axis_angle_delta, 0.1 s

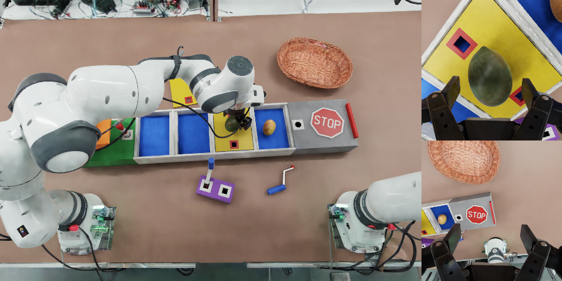R 529 -562 483, -11 0 -99, -12 -99 1, 85. L 327 -63 134, 0 -1 -100, -69 -72 1, 78. Camera -80 9 1036, 34 2 -94, -1 -100 -2

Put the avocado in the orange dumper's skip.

right position: 0.0 0.0 0.0; gripper: 8.5
left position: 0.0 0.1 -1.7; rotation: 0.58 -0.73 0.37 0.3; gripper: 7.8
